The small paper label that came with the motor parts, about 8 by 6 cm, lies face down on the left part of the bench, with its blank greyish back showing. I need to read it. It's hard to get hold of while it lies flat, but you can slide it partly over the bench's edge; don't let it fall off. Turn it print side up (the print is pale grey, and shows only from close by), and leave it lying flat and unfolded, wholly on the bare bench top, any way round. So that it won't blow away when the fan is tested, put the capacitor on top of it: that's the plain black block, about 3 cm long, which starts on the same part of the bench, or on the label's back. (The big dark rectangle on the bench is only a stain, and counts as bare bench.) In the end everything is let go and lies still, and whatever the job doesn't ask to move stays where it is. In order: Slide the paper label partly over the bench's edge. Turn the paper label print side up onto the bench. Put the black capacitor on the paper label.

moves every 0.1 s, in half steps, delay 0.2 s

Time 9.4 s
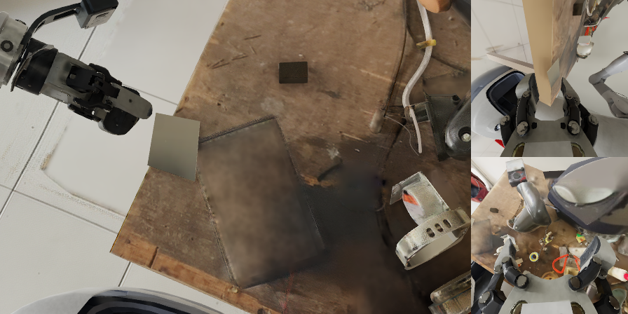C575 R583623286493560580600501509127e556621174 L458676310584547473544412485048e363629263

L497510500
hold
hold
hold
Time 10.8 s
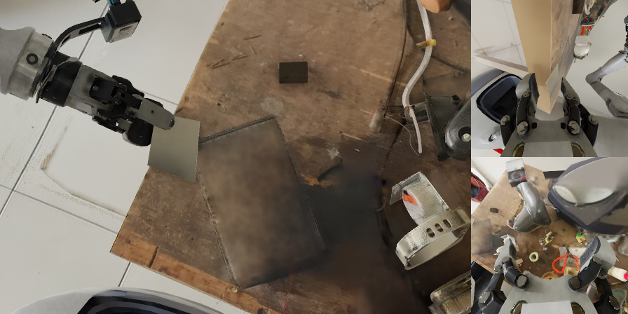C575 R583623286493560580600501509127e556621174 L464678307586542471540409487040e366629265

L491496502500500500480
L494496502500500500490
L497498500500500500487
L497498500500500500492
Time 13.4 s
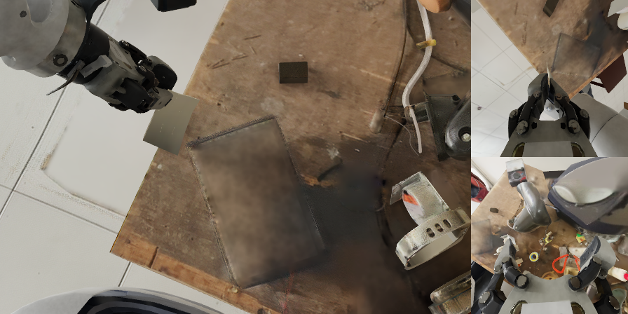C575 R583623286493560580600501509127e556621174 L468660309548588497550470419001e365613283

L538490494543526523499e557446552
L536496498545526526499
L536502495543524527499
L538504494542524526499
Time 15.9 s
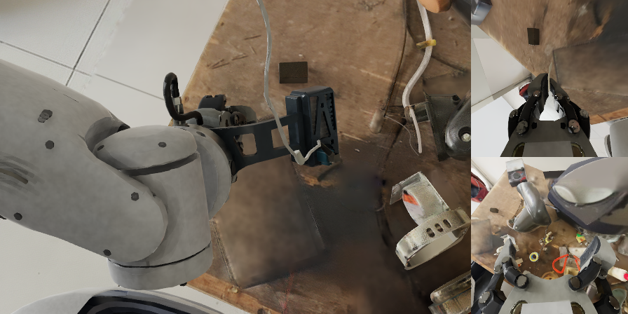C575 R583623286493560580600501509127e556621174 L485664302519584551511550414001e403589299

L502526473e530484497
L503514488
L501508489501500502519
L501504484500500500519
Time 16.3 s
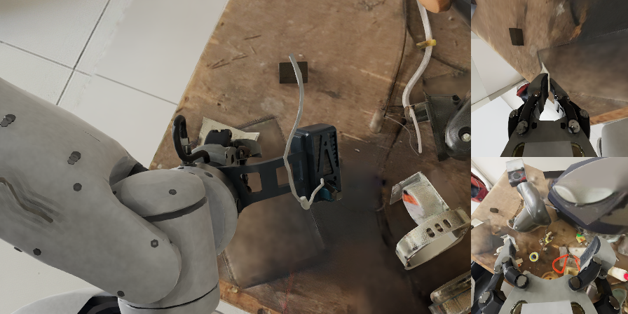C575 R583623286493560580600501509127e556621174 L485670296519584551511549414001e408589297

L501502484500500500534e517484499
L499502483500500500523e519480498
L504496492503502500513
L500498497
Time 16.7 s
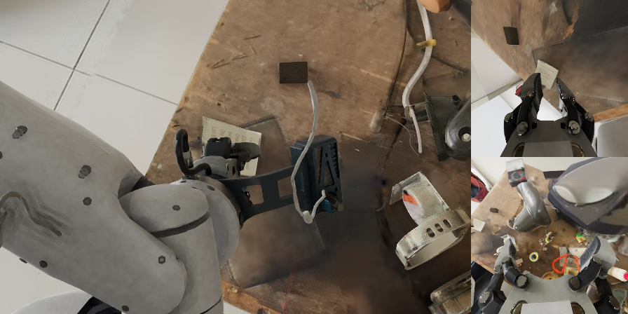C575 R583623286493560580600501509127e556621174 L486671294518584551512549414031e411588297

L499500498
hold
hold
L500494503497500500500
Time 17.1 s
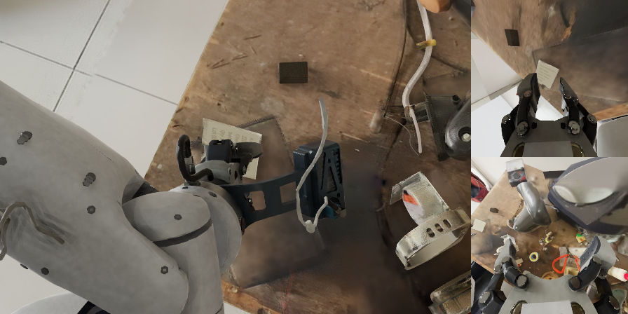C575 R583623286493560580600501509127e556621174 L486670293519584551511550414039e412587297

L502486506494502499500
L515478526485504497500
L524474542475506494500
L535476572466504491507e449492516
L542484584456506488507e460500510
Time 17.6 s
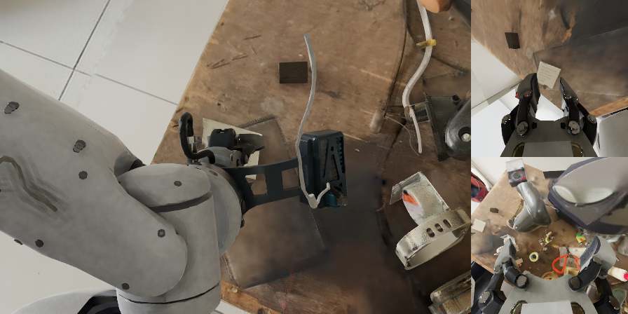C575 R583623286493560580600501509127e556621174 L487668295520588543508543410039e408586298

L544488600459506489508
L541494600462504489505
L535504582471502492500
L529512568481500495500
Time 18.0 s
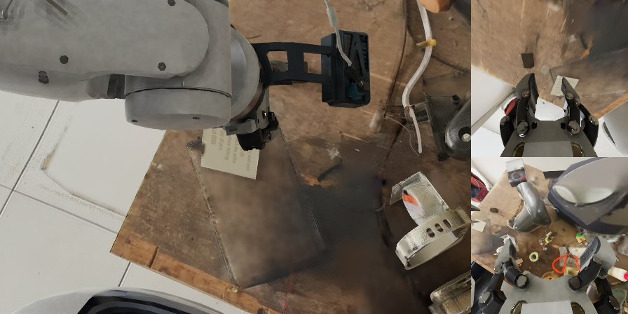C575 R583623286493560580600501509127e556621174 L495666310528595513502513401047e403586300

L520514543488498497500
L512510529494498499500
L506506511
L504502502
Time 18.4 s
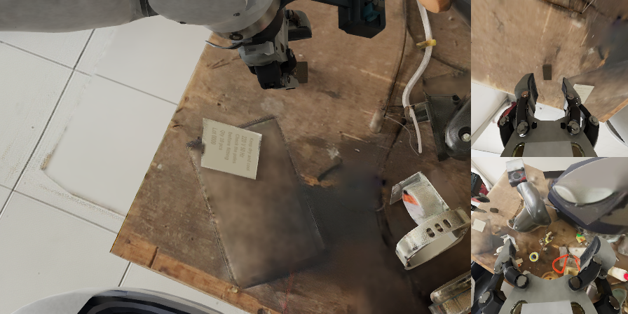C575 R583623286493560580600501509127e556621174 L500667322531595501501501400049e408587298

hold
hold
hold
L502512499
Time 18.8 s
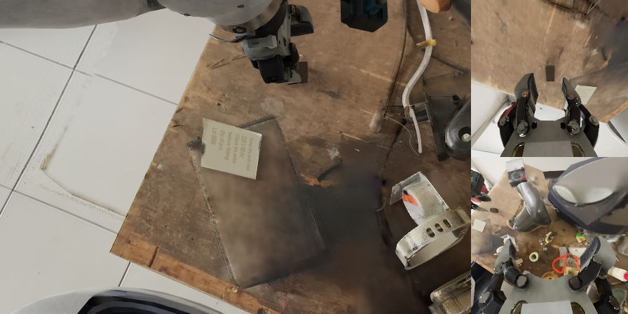C575 R583623286493560580600501509127e556621174 L501668323531595501501501400049e410588297

L502522499
L497534500500498500500
L497542500
L497534500
L497522500
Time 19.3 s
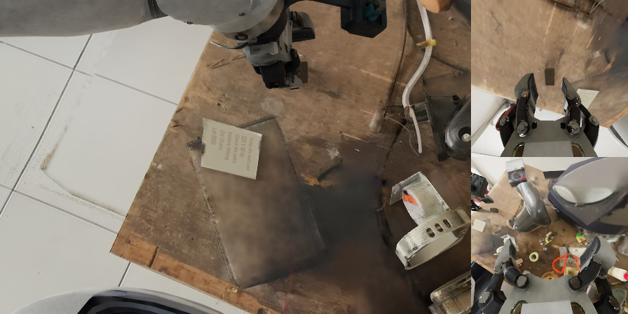C575 R583623286493560580600501509127e556621174 L501672323532595501502500400049e411589296

L497510500500500500460
L497504500500500500460
L498502501500500500472
L498502501501500502488
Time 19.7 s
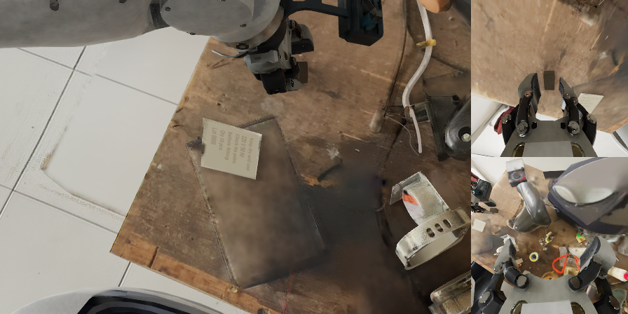C575 R583623286493560580600501509127e556621174 L501676323532595500502500400028e412591295

L498502501501500502489
L497502500501500502489
hold
hold
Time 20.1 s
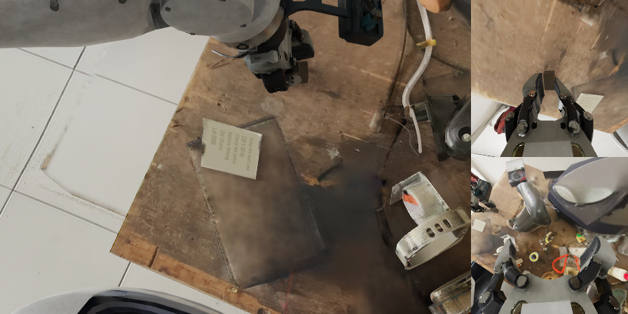C575 R583623286493560580600501509127e556621174 L501676323532595501502500400020e412591295

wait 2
L497494500
L496486498
L492468493
L493452490
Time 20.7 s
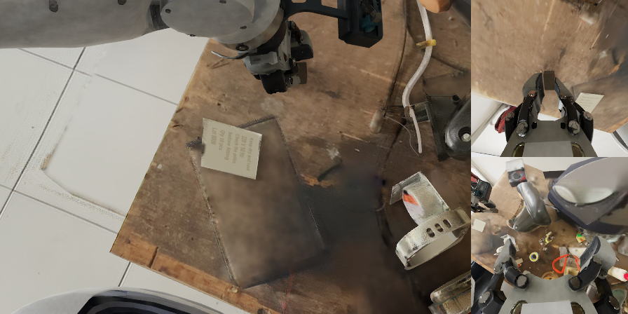C575 R583623286493560580600501509127e556621174 L501676322531595501502500400020e411591296

L480454470
L468462451
L451480429
L444492420
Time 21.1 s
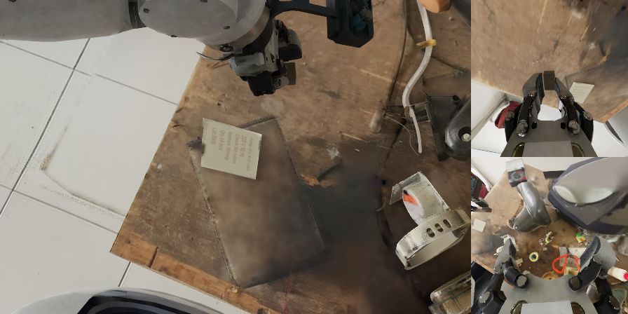C575 R583623286493560580600501509127e556621174 L496669318530595501503501400020e404588299

L447506427e433520501
L454514437e446524496
L474508457
L486506475
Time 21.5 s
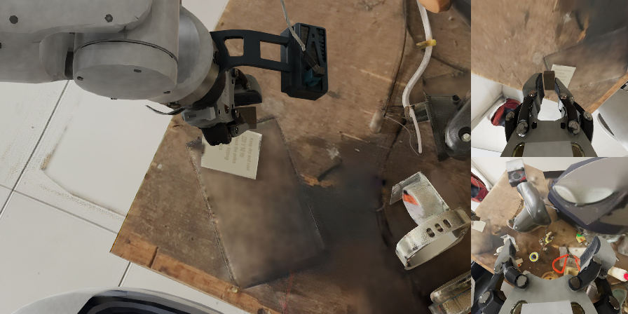C575 R583623286493560580600501509127e556621174 L485669305530595502502501400020e391589300

L496502491
hold
L503496500
L503498500
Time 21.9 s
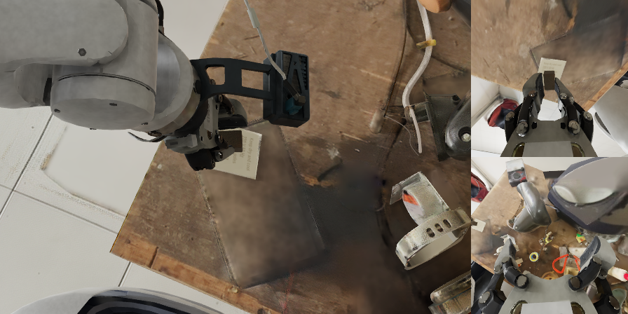C575 R583623286493560580600501509127e556621174 L482670300531595501502500400020e387591300

L504498502
L501498502
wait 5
L502504499
L502510499
L500520500
L498528501
L497524500
L498518497
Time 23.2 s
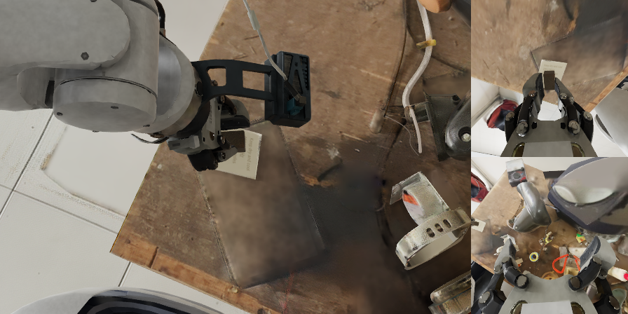C575 R583623286493560580600501509127e556621174 L483672300532595501502501400020e387592300

L499510498
L497508500
L497506500
L499504498
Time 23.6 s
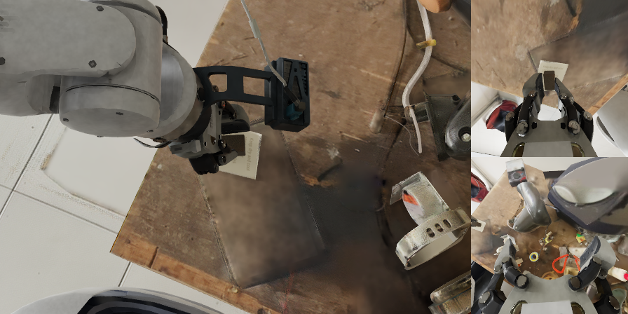C575 R583623286493560580600501509127e556621174 L483675300531595501502500400020e387593299

hold
hold
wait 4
L497502500500500500517
L497502500500500500517
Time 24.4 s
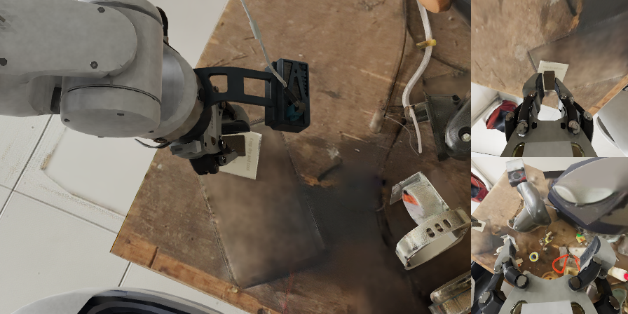C575 R583623286493560580600501509127e556621174 L483675300531595501502500400020e388593299

L500500500500500500513
hold
hold
hold
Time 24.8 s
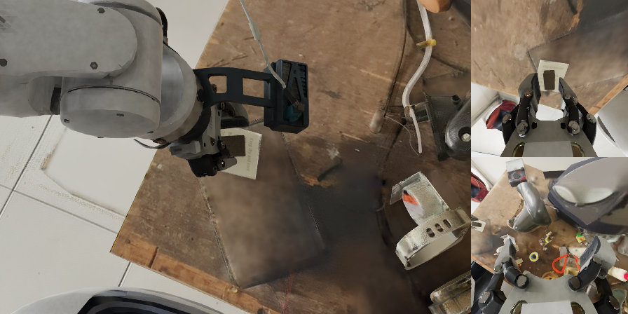C575 R583623286493560580600501509127e556621174 L482675300531595501502500400036e387593299

hold
L500488500499500498506
L500478500499500498506
L495456504500498500517
L493440508502498499514
L480432523502488493519
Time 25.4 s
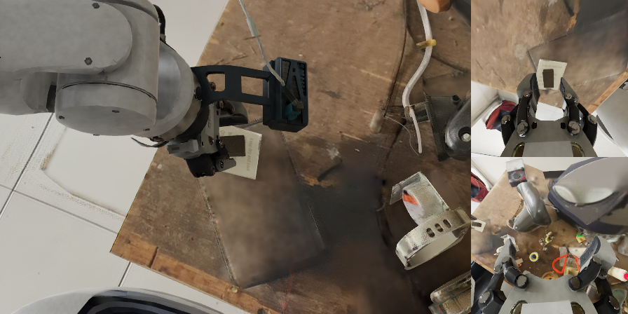C575 R583623286493560580600501509127e556621174 L482673300531595500502499400043e386592299

L462432536503478490512
L438436555505468486514
L427438563505460481508
L424444565505458481510e393496469
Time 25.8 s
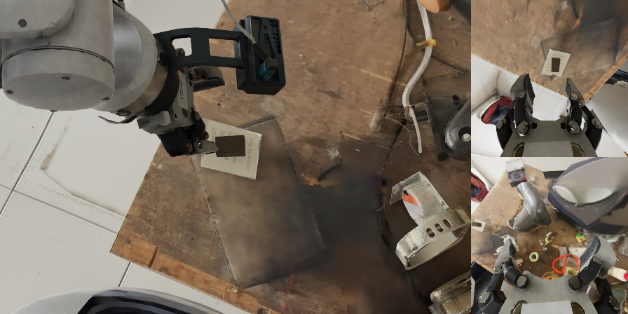C575 R583623286493560580600501509127e556621174 L476660305535593505513501401065e377588300

L427450559504462482507e404500463
L444462543502472486506
L462476529503480490500
L484488512502490496500
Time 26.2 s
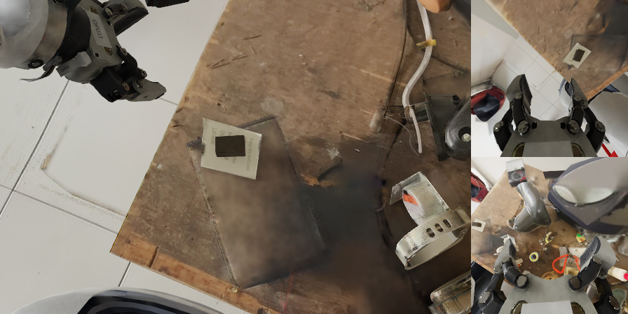C575 R583623286493560580600501509127e556621174 L462650318544588519540501408077e358586295

L494496502
hold
hold
hold
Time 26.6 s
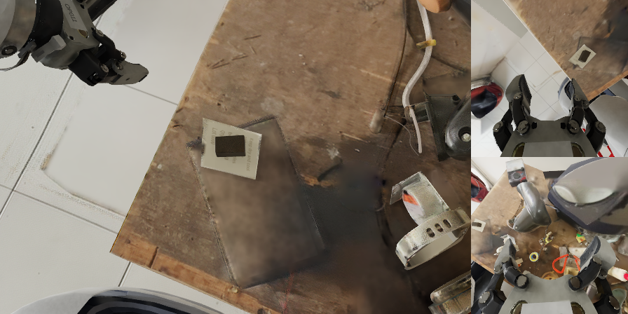C575 R583623286493560580600501509127e556621174 L458647320545586523545500411078e353585293

hold
hold
hold
hold
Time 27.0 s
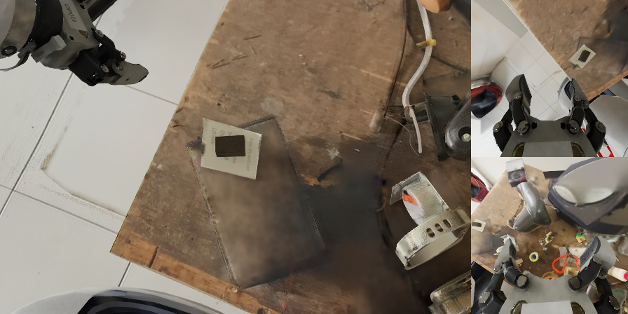C575 R583623286493560580600501509127e556621174 L458647320545586523546500411078e353585293

hold
hold
hold
hold
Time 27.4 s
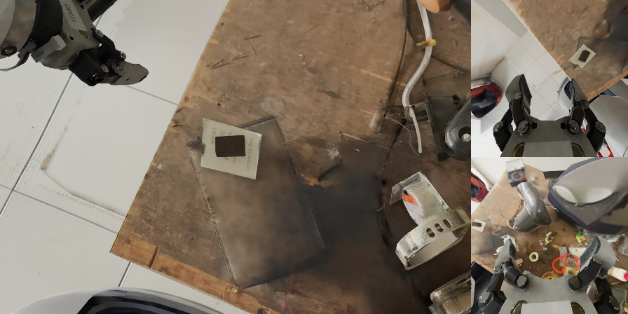C575 R583623286493560580600501509127e556621174 L458647320545586523546500411078e353585293

hold
hold
hold
hold
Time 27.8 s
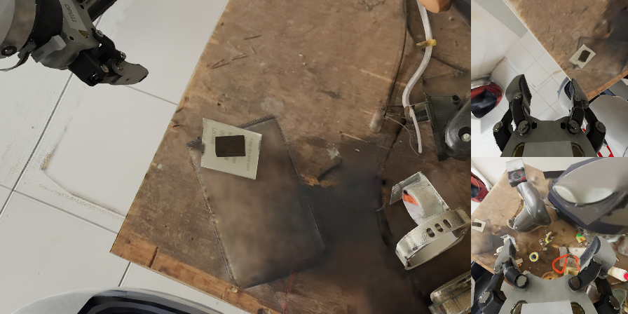C575 R583623286493560580600501509127e556621174 L458647320545586523546500411078e353585293

done
